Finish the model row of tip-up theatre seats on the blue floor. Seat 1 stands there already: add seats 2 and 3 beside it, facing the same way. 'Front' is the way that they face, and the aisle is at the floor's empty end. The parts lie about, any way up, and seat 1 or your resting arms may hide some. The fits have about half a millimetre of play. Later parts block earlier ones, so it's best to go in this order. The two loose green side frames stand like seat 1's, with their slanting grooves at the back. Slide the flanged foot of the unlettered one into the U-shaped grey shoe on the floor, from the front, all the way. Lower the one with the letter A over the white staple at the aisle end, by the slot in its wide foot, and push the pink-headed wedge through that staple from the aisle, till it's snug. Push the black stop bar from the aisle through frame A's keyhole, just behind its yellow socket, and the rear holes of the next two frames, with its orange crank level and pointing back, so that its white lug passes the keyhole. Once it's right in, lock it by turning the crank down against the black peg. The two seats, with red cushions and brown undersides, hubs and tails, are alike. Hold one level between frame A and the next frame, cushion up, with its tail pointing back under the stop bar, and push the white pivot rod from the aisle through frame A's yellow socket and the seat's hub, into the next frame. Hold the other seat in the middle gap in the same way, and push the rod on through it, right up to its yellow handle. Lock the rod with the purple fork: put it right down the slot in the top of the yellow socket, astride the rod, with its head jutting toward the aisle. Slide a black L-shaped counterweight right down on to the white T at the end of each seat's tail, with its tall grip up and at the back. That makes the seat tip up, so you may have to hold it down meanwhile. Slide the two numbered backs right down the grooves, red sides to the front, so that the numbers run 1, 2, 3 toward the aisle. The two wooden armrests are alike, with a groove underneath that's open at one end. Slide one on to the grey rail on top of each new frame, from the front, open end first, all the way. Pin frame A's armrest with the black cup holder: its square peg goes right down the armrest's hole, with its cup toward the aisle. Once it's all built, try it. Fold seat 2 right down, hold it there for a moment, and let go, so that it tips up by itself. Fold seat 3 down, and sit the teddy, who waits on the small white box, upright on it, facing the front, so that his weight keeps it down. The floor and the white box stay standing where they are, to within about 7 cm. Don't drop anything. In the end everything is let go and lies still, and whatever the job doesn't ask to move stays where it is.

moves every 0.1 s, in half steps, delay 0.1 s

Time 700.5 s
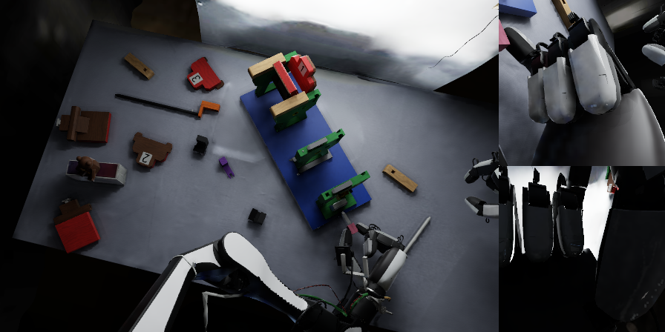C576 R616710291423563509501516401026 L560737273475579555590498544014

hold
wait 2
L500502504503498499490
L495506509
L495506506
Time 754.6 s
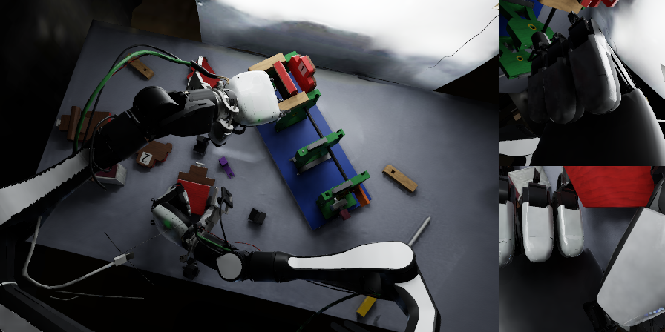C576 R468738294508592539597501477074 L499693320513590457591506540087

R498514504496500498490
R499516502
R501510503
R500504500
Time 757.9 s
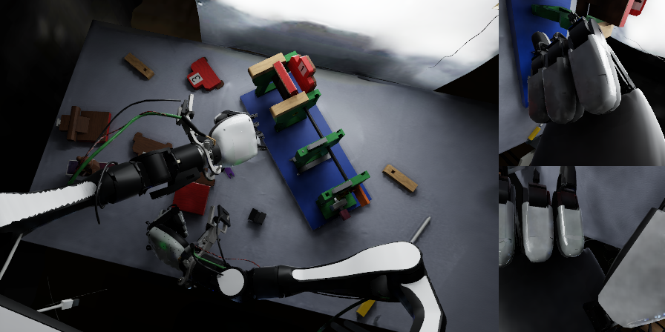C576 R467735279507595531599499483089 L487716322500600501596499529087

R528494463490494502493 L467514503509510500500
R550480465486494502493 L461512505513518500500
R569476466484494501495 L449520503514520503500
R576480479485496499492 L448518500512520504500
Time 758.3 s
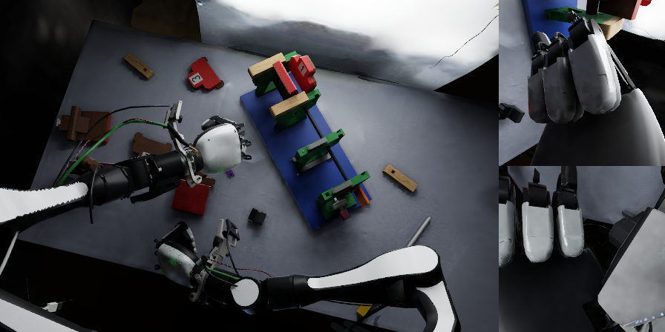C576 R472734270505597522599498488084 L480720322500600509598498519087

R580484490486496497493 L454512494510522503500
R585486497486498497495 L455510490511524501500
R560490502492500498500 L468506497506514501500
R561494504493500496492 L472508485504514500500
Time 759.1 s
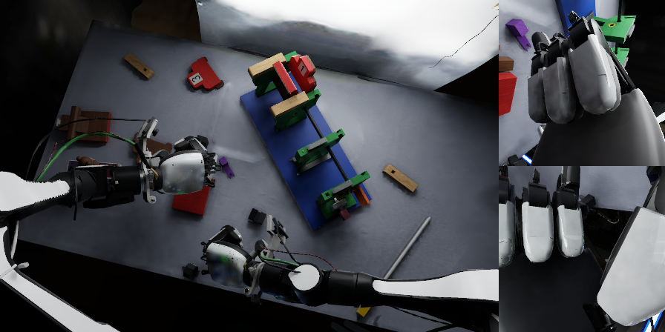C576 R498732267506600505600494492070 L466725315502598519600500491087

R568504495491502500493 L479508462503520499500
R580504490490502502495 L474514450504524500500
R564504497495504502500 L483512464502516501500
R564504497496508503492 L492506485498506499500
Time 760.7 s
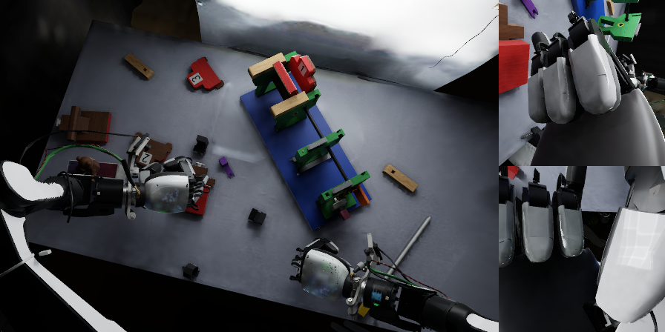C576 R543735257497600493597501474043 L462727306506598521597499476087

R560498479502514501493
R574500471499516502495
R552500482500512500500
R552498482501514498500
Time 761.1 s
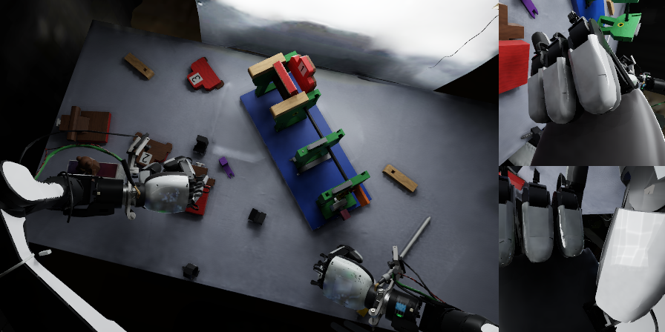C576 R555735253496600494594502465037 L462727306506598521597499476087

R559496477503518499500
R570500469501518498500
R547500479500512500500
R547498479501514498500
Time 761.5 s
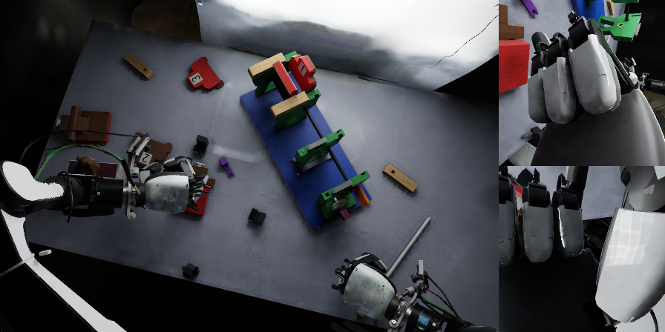C576 R566735248496600495589502455037 L462727306506598521597499476087

R558494476503518499500
R563498465501520498500
R544498476501512498500
R532498478500510500500
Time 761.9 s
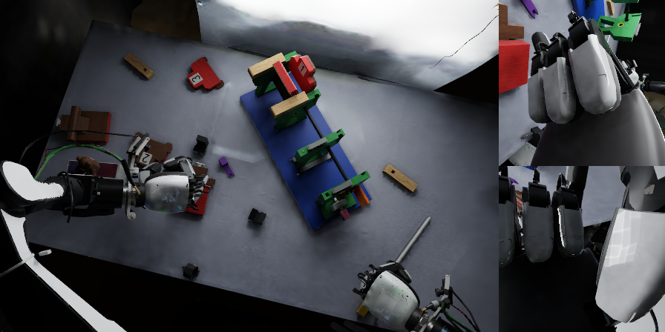C576 R577734244498600497583501445037 L462727306506598521597499476087

R530498482503510499500
R532498483501512498500
R524500483500510500500
R518498487502506501500
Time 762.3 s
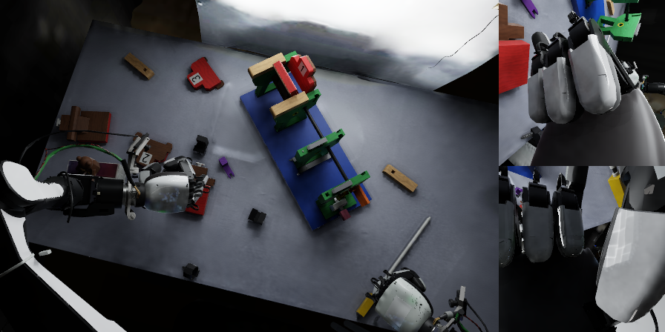C576 R583733241498600499579501439037 L462727306506598521597499476087

R515500488500504500500
R514500489500504500500
R514500491500506500500
R514500491
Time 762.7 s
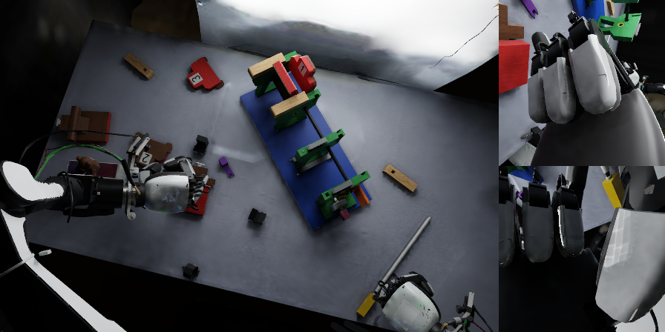C576 R586733239498600499577501437037 L462727306506598521597499476087

R514500491501504498500
R510500494
R502502496
hold
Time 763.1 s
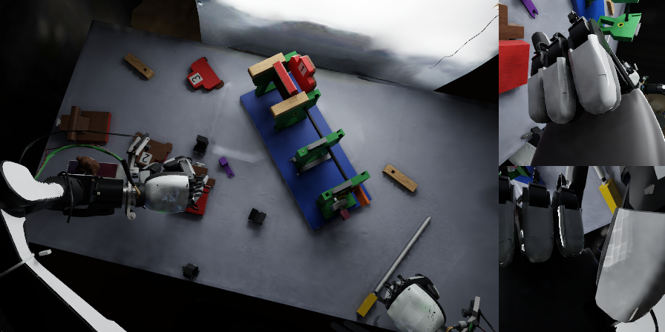C576 R589733238499600500576501435037 L462727306506598521597499476087

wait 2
L506514476
L510528451
L514540429
L514540429493500501500
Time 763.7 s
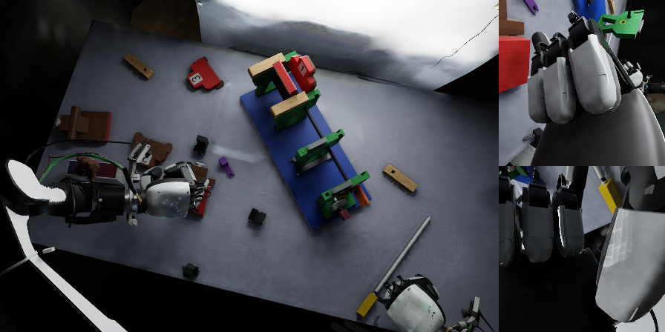C576 R588733238499600500576501435037 L463729302506597524597500476087

L511526452
L509522464
L507522470
L505526469
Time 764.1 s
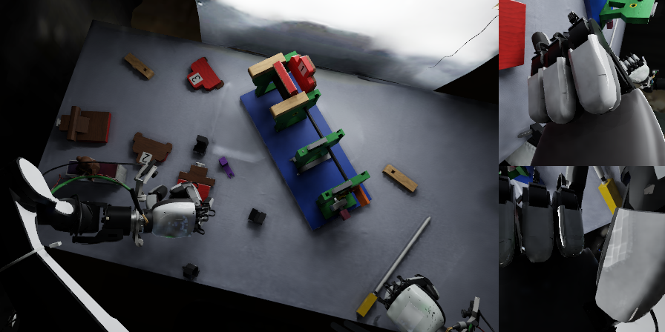C576 R588733238499600500576501435037 L464734294506597522597500476087

L505520473
L503518486
L503518495
L501518498
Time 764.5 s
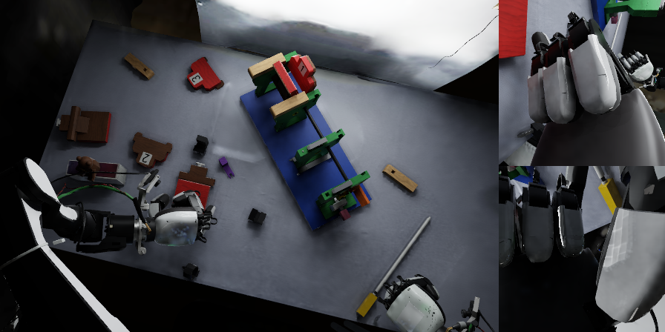C576 R588733238499600500576501435037 L465738290506598521597499476087

L501518498
L500516500
L500514500
L502512501
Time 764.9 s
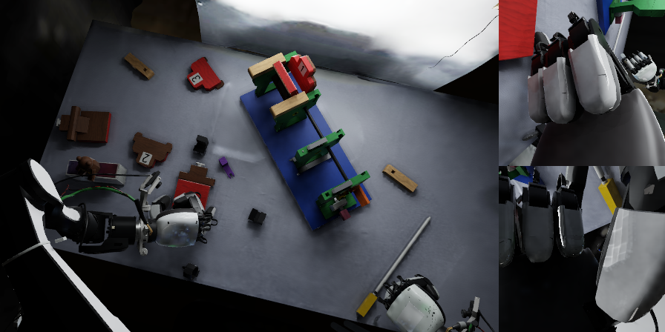C576 R588733238499600500576501435037 L465741290506598521597499476087

L502508501503500499460
L500508500502500501460
L501508498498498499460
L502506496497498501460
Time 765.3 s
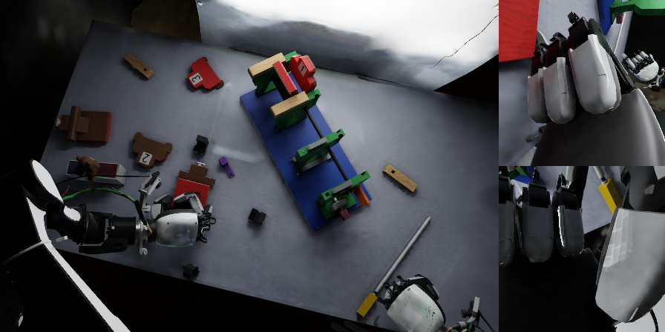C576 R588733238499600500576501435037 L465741290506597523597499475075

L502506496497498501460
L502506496497500501460
L501506498
L501506498
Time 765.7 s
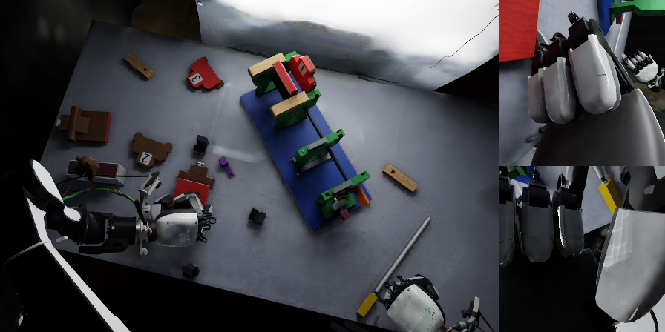C576 R588733238499600500576501435037 L465741290506597522597499475075

L501506498
L501506498
L502506496
L501506498
L501506498
L501506498
L501506498
L501506498
L501506498
L501506498
L502506496
R472506497 L501506498
R443510493 L501506498
R421514486497502505500 L501506498
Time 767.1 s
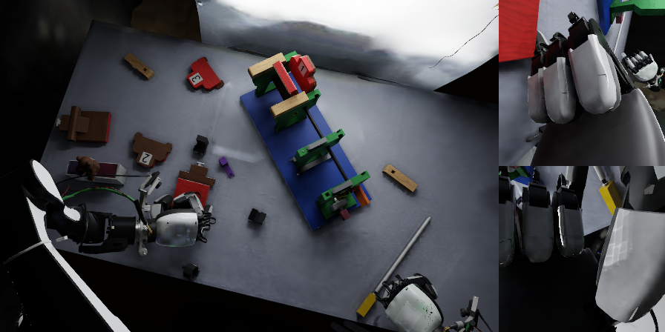C576 R587733238501600501576500435037 L465741290507597522597499475075

R422514485496502507500 L501506498
R449510489 L502506496
R460512490 L502506496
R465514493 L501506498
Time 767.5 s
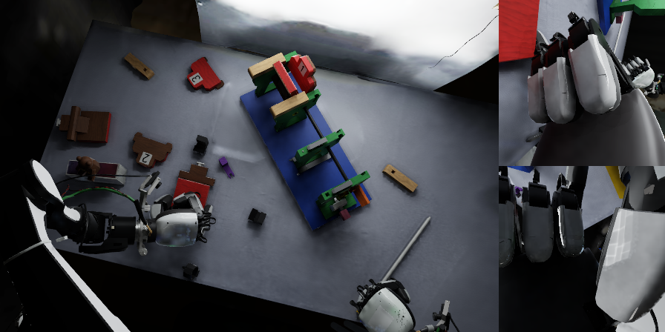C576 R574736236498600500576502435037 L465741290507597522597499475075

R463514492 L502506496
R468510492 L502506496
R482514495 L501506498
R494516499 L501506498
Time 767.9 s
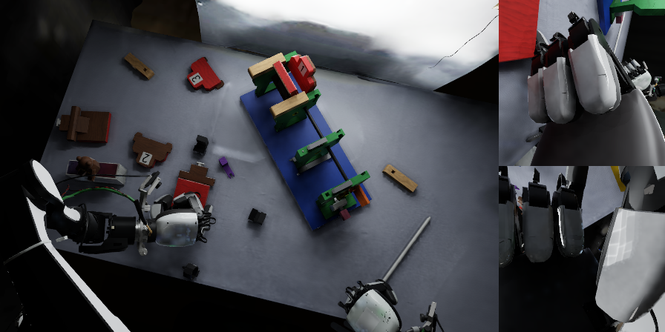C576 R569738235498600500576502435037 L465741290507597522597499475075

R497518501 L502506496
R499518502 L501506498
R500518500 L501506498
R500510500 L501506498
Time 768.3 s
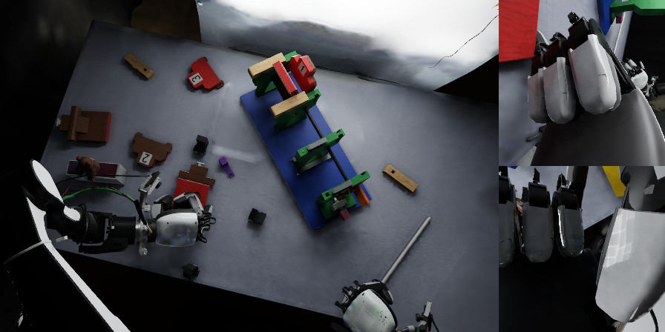C576 R568741235497600500575502434037 L465741290507597522597499475075

R500508500498500499493 L501506498
R502510501498500499493 L501506498
R499510502500500500467 L501506498
R498508504500500500469 L502506496
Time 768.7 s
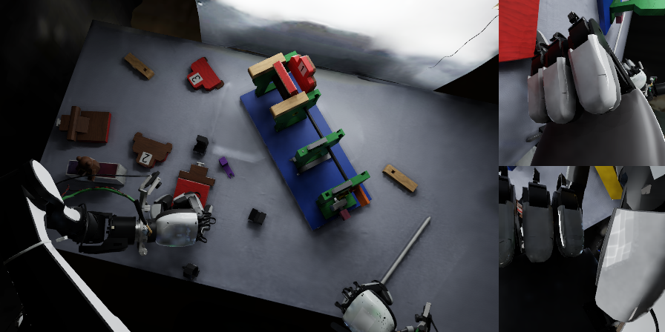C576 R569742234498600499575501434026 L465741290507597522597499475075

R495504506502500501484 L502506496
R495504506502500501488 L501506498
R495504506502500501488 L501506498
R495504506501500503488 L501506498
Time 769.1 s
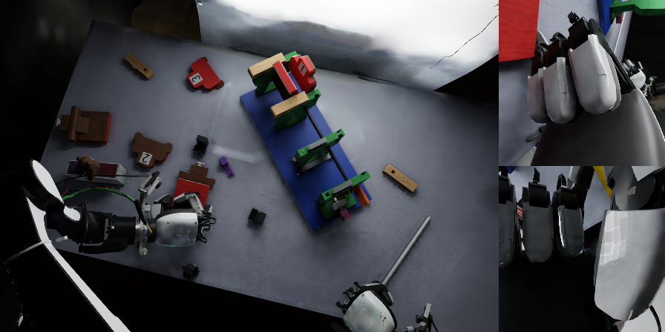C576 R569743234499600499575500434015 L465741290507597522597499475075

R495502506 L502506496
R495502506 L502506496
R495504506 L501506498
R496504507 L501506498
R495504506 L501506498
R495504506 L502506496
R495504506 L502506496
R495504506 L501506498
R495504506 L501506498
R495504506 L501506498
R496504507 L501506498
R495504506 L501506498
R495504506 L501506498
R495476506 L504478497
R495448504 L505452494
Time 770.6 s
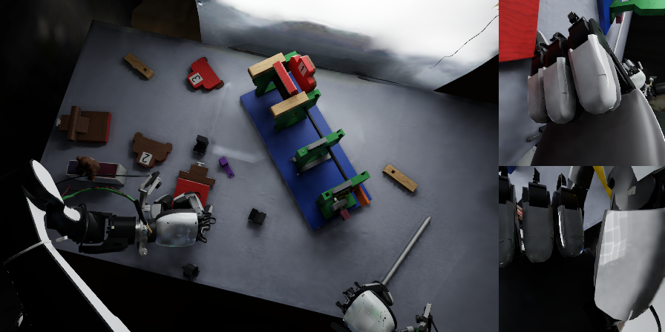C576 R569742234499600499575500434015 L465741290506597522597499475075

R508440497500484500490 L522440500496514498490
R524448492500470500490 L538440509496528495490
R538466488499464497490 L549454519500536496490
R546478490498462495490 L552464522502536496490
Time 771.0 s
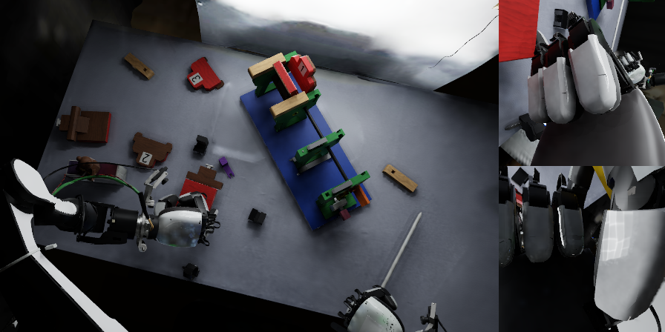C576 R568733232495600497584503445015 L470733288509599514593497464075

R541482490498460495490 L555472520501536498490
R539484491500460496490 L559476517499538497490
R537484490500460496490 L563474517499538497490
R535486489499460497490 L567474514499538497490
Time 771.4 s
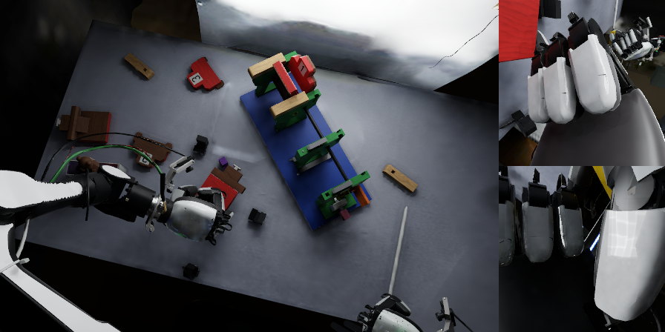C576 R574730228496600493595501470015 L481730290511599507580496441075

R532486490499460497490 L572470508501538498490
R529488492501460498490 L576470506500538500490
R525488495501460498490 L578466502499538502490
R523490499504462497490 L579464500498538504490
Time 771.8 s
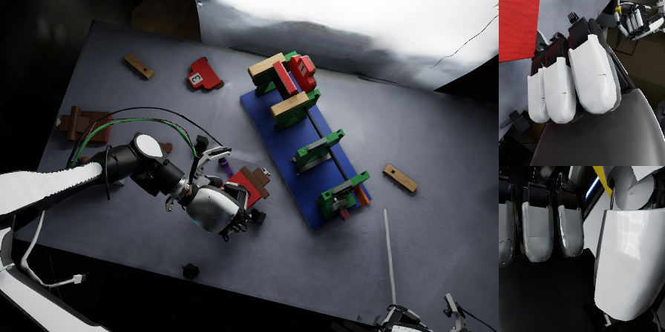C576 R578728223498600490600502498015 L493726290508600502563497422075

R520492506504476497490 L552474500500524500490
R515490510505478498490 L551474497502522501490
R512486511507474499490 L546474494500526509490
R511486513505476498490 L554470496501524503490
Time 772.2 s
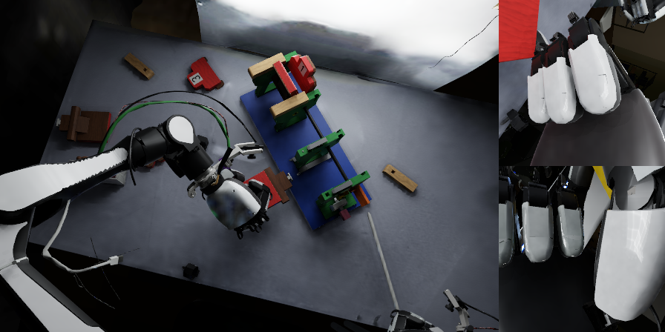C576 R580726223499600492598502518015 L504721290503600501548499412075

R513478523507476499490 L550478499501518498490
R512472529511476501490 L534492504499510502490
R512472529512480499490 L525494508499506502490
R510482523509486500490 L517494507
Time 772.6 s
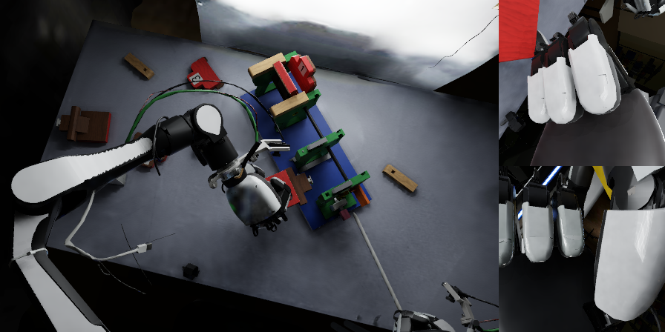C576 R581722225499600496594502534015 L513718291502600501540500408075

R505488521505492498490 L506496501
R502492519503496499490
R501492521504496500490 L496498500
R500492518 L496498500
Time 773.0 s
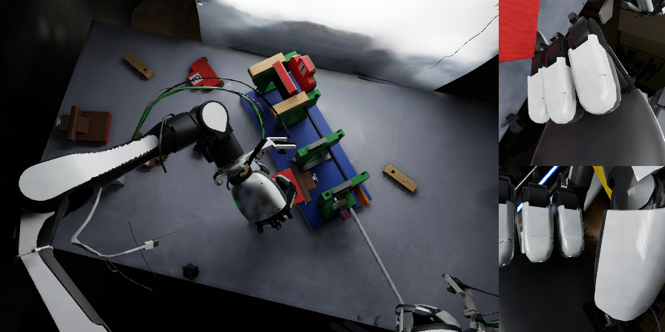C576 R581721229499600499592501540015 L515717291502600501539500408075

R501492521503496499490 L496498500
R500492518
R501492516
R503496508
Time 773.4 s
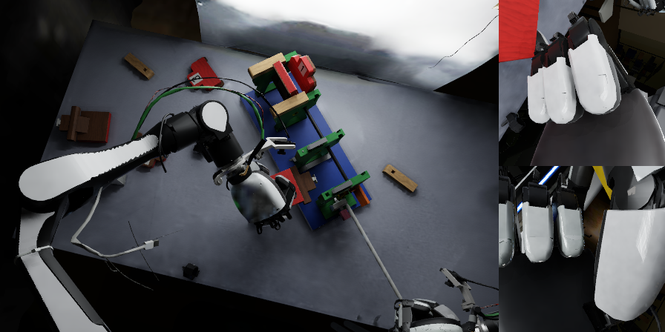C576 R580720231499600499591501541015 L514717291502600500538500408075

R503498504
R504498502
R503498504
R504498502
R504498502
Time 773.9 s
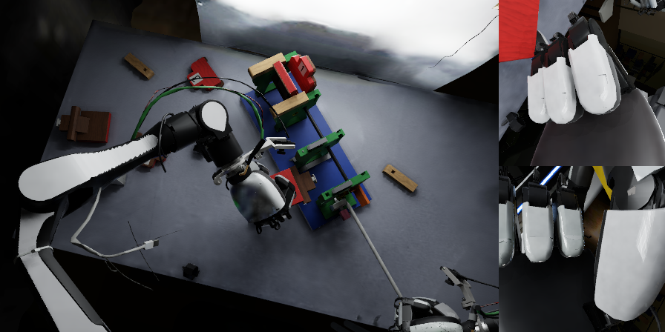C576 R581719232499600500591501541015 L514717291501600500538500408075

hold
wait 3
L507500504503500499490
L515498506504500497490
L516498508
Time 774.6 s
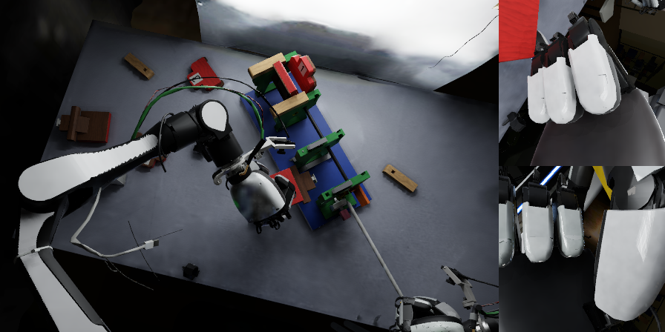C576 R581719232499600500591501542015 L514717292502600501538500408075

L513500509
L512500511
L511500513
L513500505500492500490
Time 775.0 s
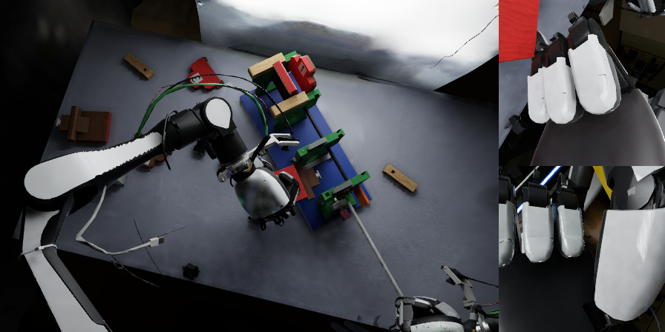C576 R581719232499600500591501542015 L517717293502600502538501408075

L514502498500484500490
L514502494500484500490
L507502495500490500490
L502502496
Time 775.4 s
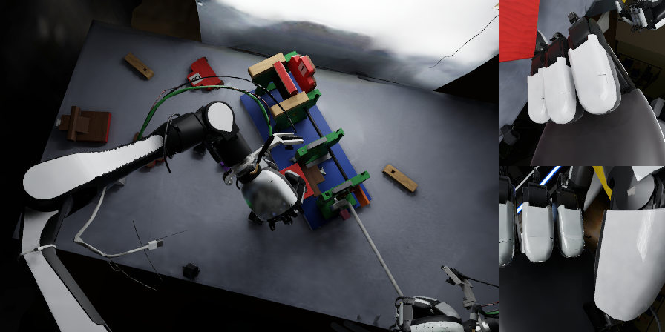C576 R581719232499600500591501542015 L519716293503600502545501411075

hold
hold
hold
L512502506
L527500514499502502490
